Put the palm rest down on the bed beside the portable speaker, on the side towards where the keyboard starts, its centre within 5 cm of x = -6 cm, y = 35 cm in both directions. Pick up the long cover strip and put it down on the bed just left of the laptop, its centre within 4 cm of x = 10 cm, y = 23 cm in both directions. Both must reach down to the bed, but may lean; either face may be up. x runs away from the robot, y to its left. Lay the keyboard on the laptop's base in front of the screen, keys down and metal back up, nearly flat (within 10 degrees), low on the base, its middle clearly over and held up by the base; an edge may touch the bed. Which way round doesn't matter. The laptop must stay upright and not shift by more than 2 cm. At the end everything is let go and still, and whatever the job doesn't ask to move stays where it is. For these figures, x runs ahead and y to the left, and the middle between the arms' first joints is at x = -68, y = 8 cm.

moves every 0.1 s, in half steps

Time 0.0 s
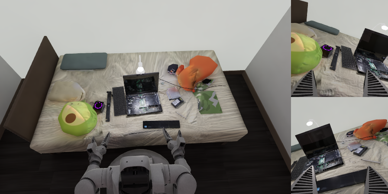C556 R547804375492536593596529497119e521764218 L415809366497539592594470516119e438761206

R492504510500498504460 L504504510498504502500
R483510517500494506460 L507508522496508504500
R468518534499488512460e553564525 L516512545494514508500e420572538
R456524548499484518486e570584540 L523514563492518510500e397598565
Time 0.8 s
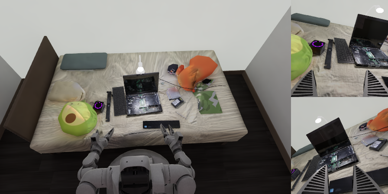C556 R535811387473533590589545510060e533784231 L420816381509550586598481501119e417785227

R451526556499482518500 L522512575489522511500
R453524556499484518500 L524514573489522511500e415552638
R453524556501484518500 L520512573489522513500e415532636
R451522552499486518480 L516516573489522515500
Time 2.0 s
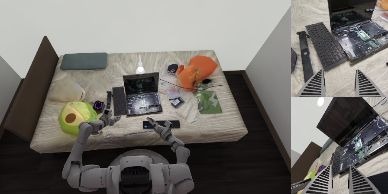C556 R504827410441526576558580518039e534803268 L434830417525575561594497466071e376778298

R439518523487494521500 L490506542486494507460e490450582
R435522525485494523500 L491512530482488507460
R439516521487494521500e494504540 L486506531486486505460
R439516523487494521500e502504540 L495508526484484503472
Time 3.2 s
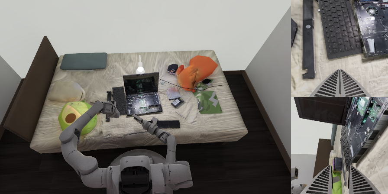C556 R470841422423516562516598494039e528803295 L433846424504596527600496498000e382740340

R449510524491496520500 L498492540488482501500
R455512522489496517500 L503514520484484501500e565460555
R459508520491496514500 L505506526488484501500
R475498513496498508500e509496524 L507496522494490502500
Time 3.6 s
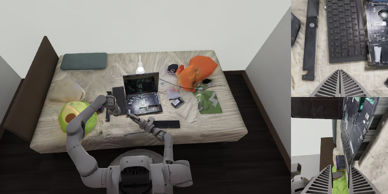C556 R462844425420512559506599488039e527801303 L433848428500598518600498510000e393733349

R484498509498498506500e511500515 L505510510494494502500
R494508508 L504518504492496502500e547480526
R492504508498500504500 L504520504492496500500e551476527
R492502508 L505500518496494500500
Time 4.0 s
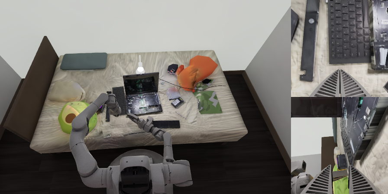C556 R460845426420511559503599486039e528801305 L433852428499599513599500514000e401731354

R494500506498500504500 L505500512
R496498504 L506506502
R496498502 L502510500e524484509
R498496502 L500512500498500500500e529482511
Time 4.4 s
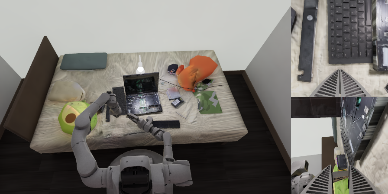C556 R460845427420511558502599485039e528800306 L433855428498599510599500514000e405730356

R498496502 L503496516
R498496500 L505500510
L502504502
Le514496505
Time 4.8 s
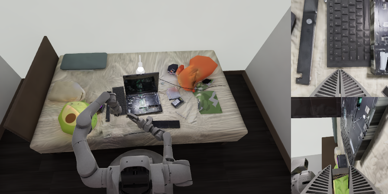C556 R460845427420510558502599485039e528800306 L433855429499599511599500515000e408728357

Le512494505
L504494506
L504496504
hold
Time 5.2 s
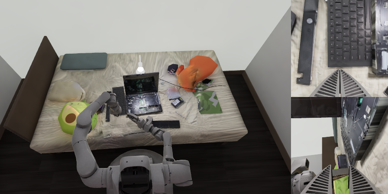C556 R460844427420510559502599486039e528800306 L433855430499599511599500515000e409728357

hold
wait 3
L502502496496498500500
L502506490492498500500
L503510488494500500500
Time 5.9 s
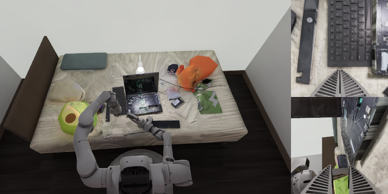C556 R460844427420510559502599485039e528800306 L434855429499600509599500516000e411728358

L502514490
L500516492e522500505
L498514494498500500500e524498505
L504496510
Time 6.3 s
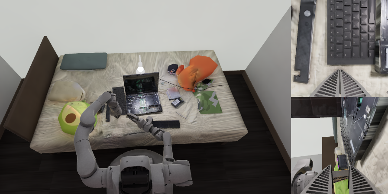C556 R460844427420510559502599485039e528800306 L434858428499600507599500516000e414728358

L504500504
L502504498
L500506498
L498504496
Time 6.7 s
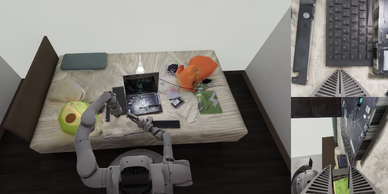C556 R460844427420510559502599485039e528800306 L434858429500600508599499517000e415728358

L498504496
L496504496e510502502
L496502496
L502496502
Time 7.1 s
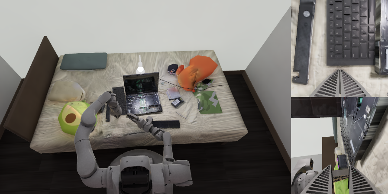C556 R460844427420510559502599485039e528800306 L434858428500600507599499516000e415728358

hold
hold
hold
hold
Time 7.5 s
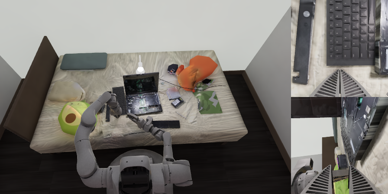C556 R460844427420510559502599485039e528800306 L434859428499600507599500516000e415728359

hold
hold
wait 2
L500500502
L498500506
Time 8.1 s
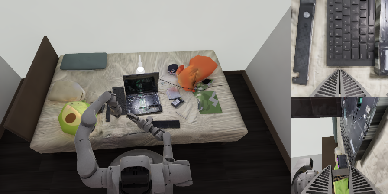C556 R460844427420510559502599485039e528800306 L434858429500600508599499516000e416728359

L494500506
L490502505
L486504503e524508503
L486504501e522508503
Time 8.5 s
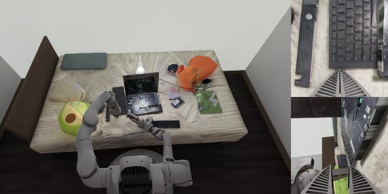C556 R460844427420510559502599485039e528800306 L432859430499600507599499516000e419729359

L492498504
L490498504
L488500503e514510501
L484500503
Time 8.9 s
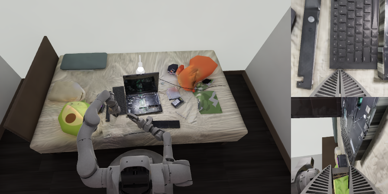C556 R460844427420510559502599485039e528800306 L431858431500600508599498517000e421729359

L484502501
L484502501
L486504499e518514501
L490504498e518512501
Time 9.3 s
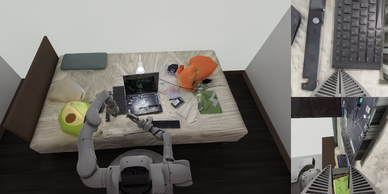C556 R460844427420510559502599485039e528800306 L427859431499600507599499516000e423729359

L500496498
L504490498
L498480498500500502540e462488496
L496470500500500502540e456484496
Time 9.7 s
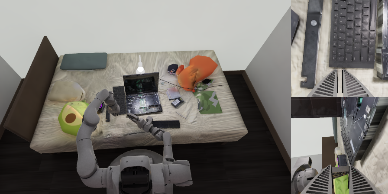C556 R460844427420510559502599485039e528800306 L430855431500600508599499516022e420727359

L492480500502500502540
L500484510504502502540
L511486531510504502540e498486500
L514494535512506505540
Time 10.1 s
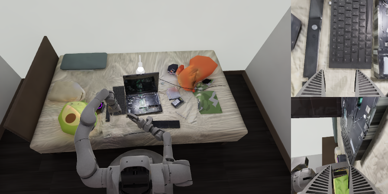C556 R460844427420510559502599485039e528800306 L431852434499599511599499514081e416725359

L515498531512506505540
L509500518506504502532
L503500514504502502516
L503500514506502502506
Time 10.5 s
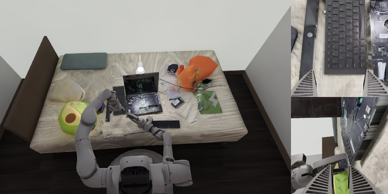C556 R460844427420510559502599485039e528800306 L433852437498599516599500512118e417724359

L505502514506502502500
L501502514
L501500512504502502500
L502502510
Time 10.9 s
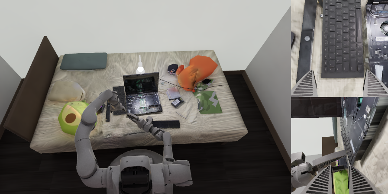C556 R460844427420510559502599485039e528800306 L435852440498598519599500511118e417724359

L500502506504502502500
L498502506e494500500
L496502506
L496500506
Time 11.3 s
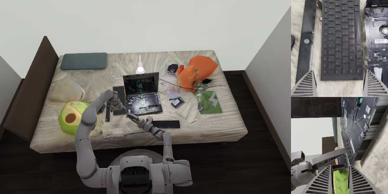C556 R460844427420510559502599485039e528800306 L435852441497598520599500511118e417724359

hold
hold
L496502498
L496502498
hold
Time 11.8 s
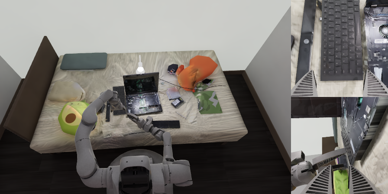C556 R460844427420510559502599485039e528800306 L435852441497598520599501510118e418724359

R494502504 L498508498
R488504507 L500512498
R477504515 L502520496
R473504519 L504524496498498500500
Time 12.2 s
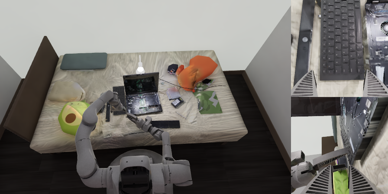C556 R456846428419510558502599485039e527800308 L435854441497598520599501510118e418726359

R481502515 L502518500
R485502513 L504514498
R485504513 L502512498
R485502513 L500512498
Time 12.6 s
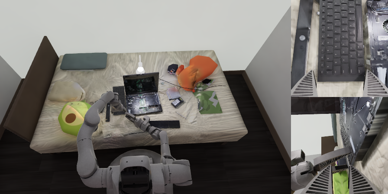C556 R453846430419510558501599485039e526798310 L436857440497598519599501511118e421728359

R489502511 L500510500
R492500508 L500508500
R494502508 L500506500
R492502508e508500504 L500506502
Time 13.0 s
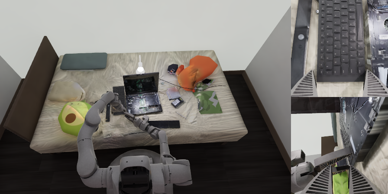C556 R450846430419510558501599485039e525798311 L436858440497598519599501511118e422729359

R492502510e508500506 L500508502
R503506512 L500508500
R506502508 L498506498
R504500504 L498504498
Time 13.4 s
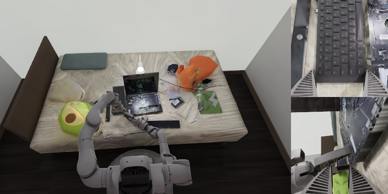C556 R449847431419510558501599485039e526798312 L436859440497598519599501511118e423729359

R504500504 L498504500
R504500504 L498502502
R504500504
R504500504
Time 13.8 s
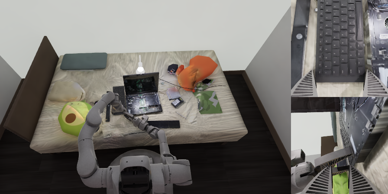C556 R450847431419510558502599485039e526798312 L436859440497598519599501511118e423730359

hold
hold
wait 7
L498502502500498500495
L498502502500498500495
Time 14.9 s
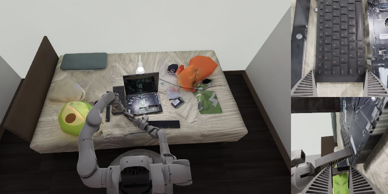C556 R450847432420510558502599485039e526798312 L436859440497598519599501511117e423730359

L498502502500500500495
L496498500500500500489
L496498500500500500495
L496498500500500500495
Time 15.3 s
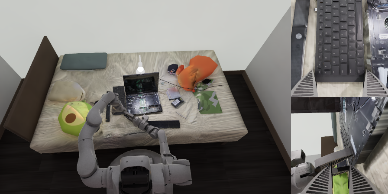C556 R450847432420510558502599485039e526798312 L436859440498598519599500511116e423730359

L496498500500498502495
L496500500500500502505
hold
hold
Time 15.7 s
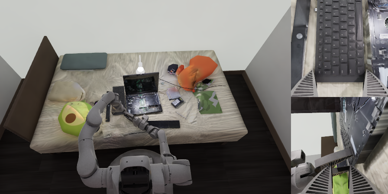C556 R450847432420510558502599485039e526798312 L436859440497598518599501511116e423730359

hold
hold
L498494502e486494499
L498490502e484492499
L496482496
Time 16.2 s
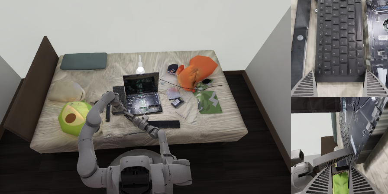C556 R450847432420510558502599485039e526798312 L436858440496598519599502511116e422729359

L496470498
L502454506
L502448508
R492500504 L502458506
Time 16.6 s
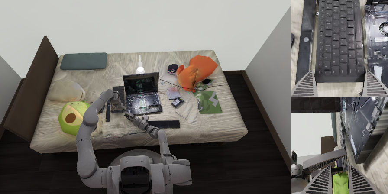C556 R450847432420510559502599485039e526797313 L435851440496598518599502511116e419725359

R486500507 L502468504
R473500515 L504482502
R463502522 L504490502
R461500526 L504496500
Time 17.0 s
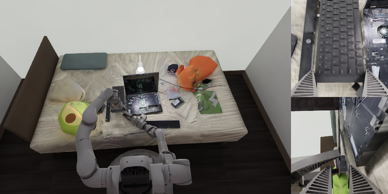C556 R445848435420510559502599485039e524795317 L435849441496598519599502511116e418724359

R461498528 L504496500
R465498526 L504496502
R469498522 L502496502
R477496517 Le502488500
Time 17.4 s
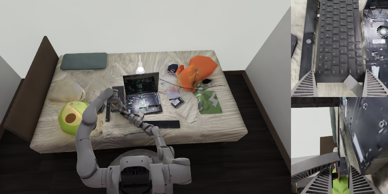C556 R439849439420510559502599485039e521790325 L435848441496598518599502511116e418723359

R483496511 Le502488500
R492496506502502500461e500498504 L504498502
R496496502502500500461e502504496
R502502500500500500481
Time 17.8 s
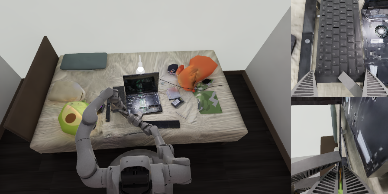C556 R437848440420509559502599486006e521789326 L436848441497598518599501510115e418723359

R504502500500500500495 L496502502
R502502500500502500495 L496500502
R500500500500500500495 L494500500
L494500500500498500514
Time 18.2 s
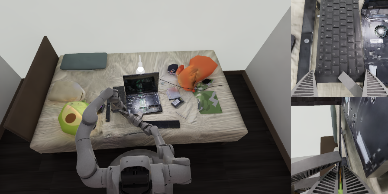C556 R437848440420510559502599486006e521789326 L437848441497598518599501511115e418723359

L494500502502498500505
L496500502
Le504496500
Le508496500
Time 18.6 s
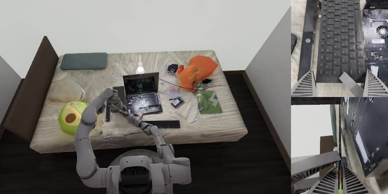C556 R437848440420510559502599486006e521789326 L436848441497598519599501512120e417722359

L502496502
L502488498
L502478496
L492460494
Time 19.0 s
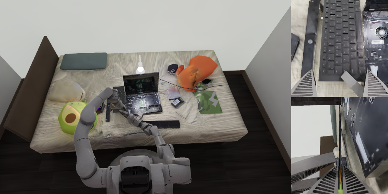C556 R438848440420510559502599486006e521789326 L435845440496598519599502511120e415720358

L483448489
L459454486
L447464483
L449478481
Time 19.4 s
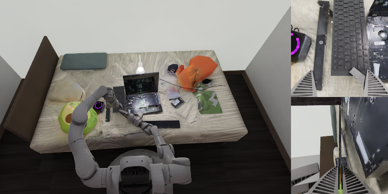C556 R438848440420510559502599486006e521789327 L427837438497598520599501512120e406714356

L457478484
L467476484
L475476487
L479482487
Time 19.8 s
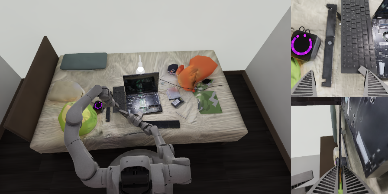C556 R437848440420510559502599486006e521789327 L421832437497598520599501512120e401710353

L485488487
L491496488e504484498
L496496490e508482500
L508484498
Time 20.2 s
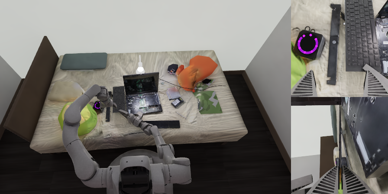C556 R437848440420510559502599486006e521789327 L418830436496598520599502512120e400708352

L508486496
L504492492
L502494490
L503494488
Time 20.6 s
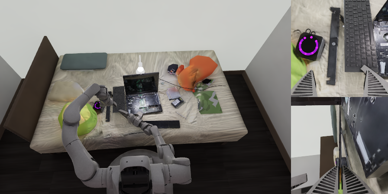C556 R437848440420510559502599486006e521789326 L418827437496598520599501512120e400706352

L503496488
Re506506494 L502500490
Re506506494 L504504490e510494502
R510506504 L504504490
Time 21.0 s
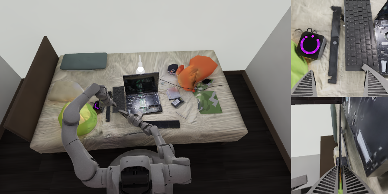C556 R437848440420509559502599486006e522790326 L417827436496598520599502512120e400705351

R504502502 L508500496
L508500496
L506502496
L502502496
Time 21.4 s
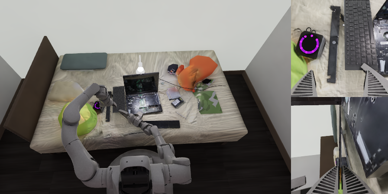C556 R437848440420510559502599486006e522789326 L418827435497598519599501512120e400705351

hold
hold
hold
hold
R498486498504500500495 L492492494498500500495
